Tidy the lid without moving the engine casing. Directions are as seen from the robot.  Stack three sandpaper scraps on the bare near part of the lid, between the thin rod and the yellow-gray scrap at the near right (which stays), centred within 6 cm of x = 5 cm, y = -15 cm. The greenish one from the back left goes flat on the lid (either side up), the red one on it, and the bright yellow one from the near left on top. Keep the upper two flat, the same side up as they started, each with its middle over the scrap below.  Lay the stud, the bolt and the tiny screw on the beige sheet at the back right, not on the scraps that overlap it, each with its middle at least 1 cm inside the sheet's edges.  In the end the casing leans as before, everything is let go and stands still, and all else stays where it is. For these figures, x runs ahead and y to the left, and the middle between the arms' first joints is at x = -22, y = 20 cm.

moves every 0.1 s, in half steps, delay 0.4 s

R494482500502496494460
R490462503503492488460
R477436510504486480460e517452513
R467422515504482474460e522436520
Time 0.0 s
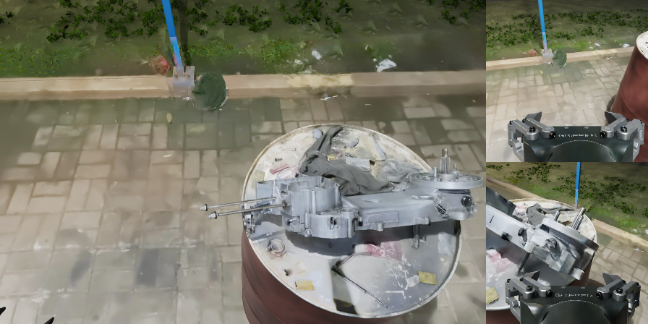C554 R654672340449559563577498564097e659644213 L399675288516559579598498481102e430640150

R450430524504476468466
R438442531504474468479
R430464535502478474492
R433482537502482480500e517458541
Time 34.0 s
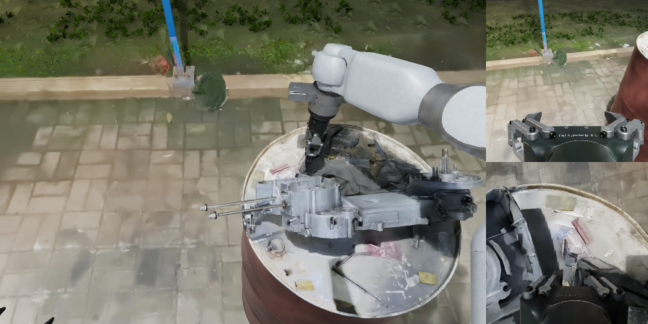C554 R543692386493599487515514598025e589584323 L399675288516559579598498481102e430640150

R489516493498504500500
R489512493
R492512497e482498499
R490510497500504498500e480496500
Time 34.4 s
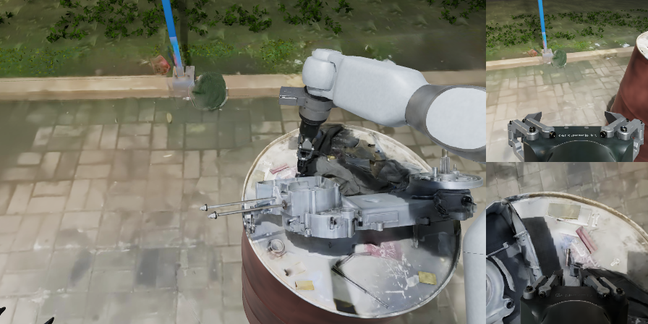C554 R541695385494599487516514598025e585584324 L399675288516559579598498481102e430640150

R496510500
R496510498
R498508498
hold
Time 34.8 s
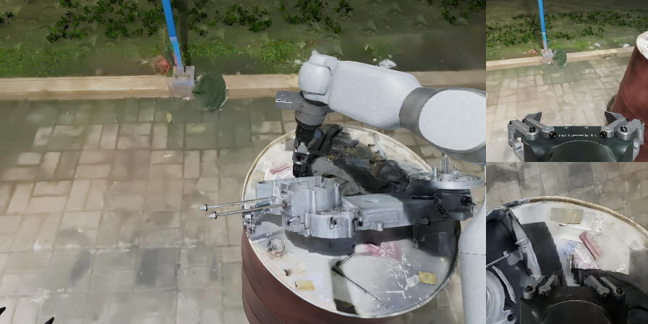C554 R538697383493599486518515597025e583585324 L399675288516559579598498481102e430640150

hold
hold
hold
R500514498498508496500
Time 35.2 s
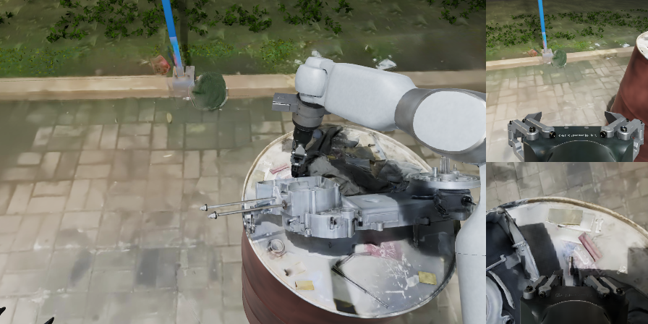C554 R537698384494599486519515597025e582585324 L399675288516559579598498481102e430640150

R500526498498514494500
R500520500498510494500
R502516500
R502516502
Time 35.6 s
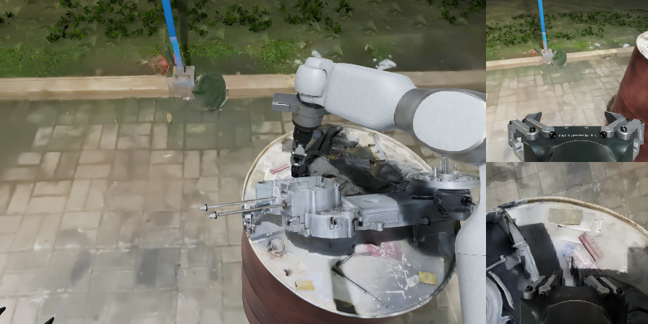C554 R537699383494599485522516596025e581586325 L399675288516559579598498481102e430640150

R504518500e490500499
R504510500e488494497
R506510502
R502508502
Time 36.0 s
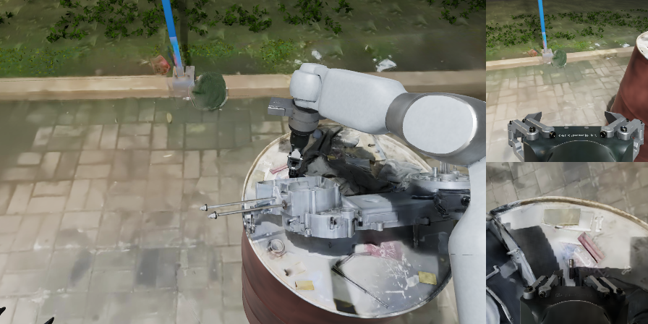C554 R537704383496599485526516595025e579588326 L399675288516559579598498481102e430640150

R502510500
R502510498
R500508498500500502475
R500508500502500502474
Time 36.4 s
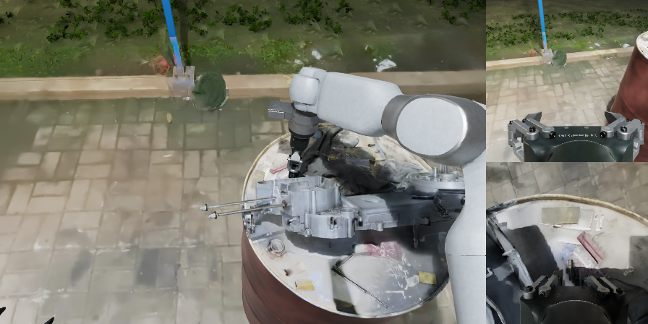C554 R537706383496599485527516595025e578588326 L399675288516559579598498481102e430640150

R502504500500498500485e492496499
R502502500500498500494e488496499
R504502500500500500494
R504502500500500500494
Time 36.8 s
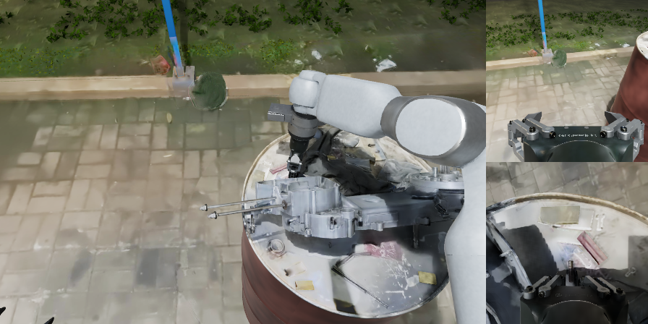C554 R537707383496599485527515595007e578589326 L399675288516559579598498481102e430640150

R504502500
R504502500
R504502500
R504502500
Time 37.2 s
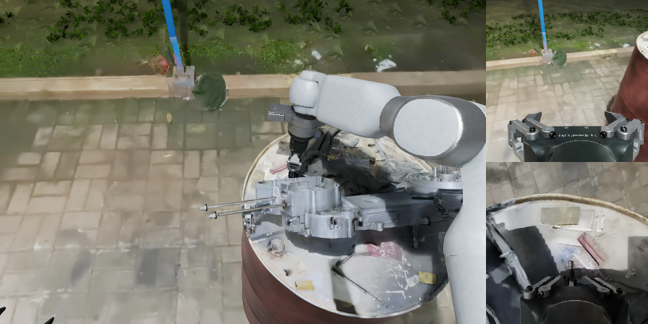C554 R537707382495599485527516595007e577588326 L399675288516559579598498481102e430640150

R504502500
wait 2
R502482500
R502464500502498500494
R509434511516492503494
R515416517529488508494
R532432522523488506494
R546458523512488503494
R554472530510488501494
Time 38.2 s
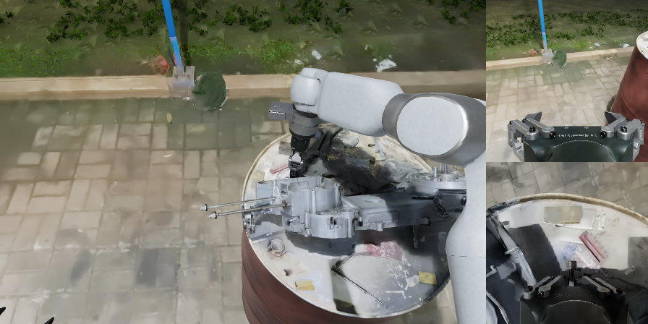C554 R538702383496599489524511596007e579583323 L399675288516559579598498481102e430640150

R561480537508490499494
R561490539504492500494
R563496541502492500494
R540496529
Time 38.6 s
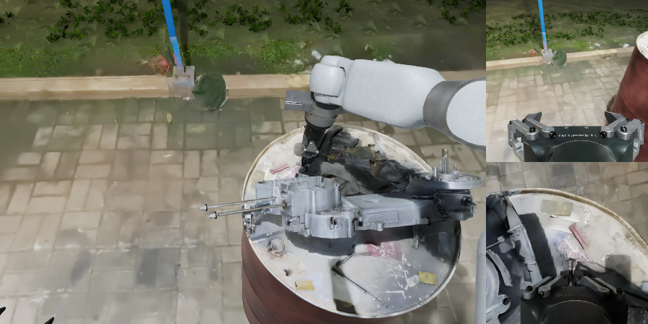C554 R547692388493600502514499599007e588575318 L399675288516559579598498481102e430640150

R538496529504496498494
R549496534504492498494
R565496541504492498494e533528510
R542496529e529522508
